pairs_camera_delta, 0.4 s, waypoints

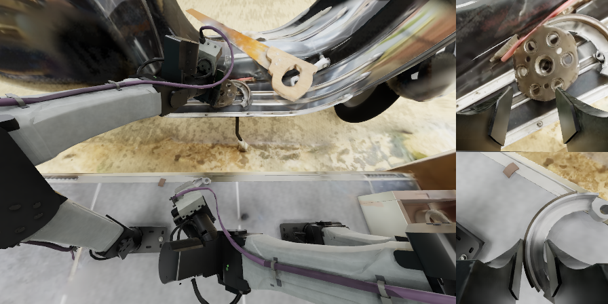R -115 170 453, -54 -37 76, 82 -45 36, 30. L -62 -216 521, 36 -50 79, 88 46 -11, 58. Camera 549, 2 -41 -91

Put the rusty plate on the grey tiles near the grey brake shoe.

R: position x=+15 y=+16 z=-3 rotation rx=+0.7 ry=-1.3 rz=+1.2 grip=-30 | L: position x=+26 y=-23 z=+9 rotation rx=+4.9 ry=+1.6 rz=-0.1 grip=-1
